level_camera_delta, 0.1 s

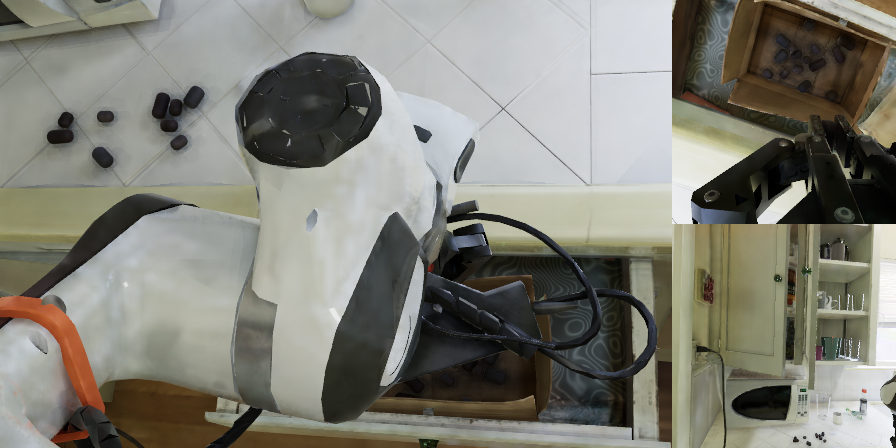R -106 670 162, -1 100 -3, -97 -1 -25, 15. Camera 711, -25 92 31, 97 26 0

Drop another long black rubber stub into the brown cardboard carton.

R513576478503499499485
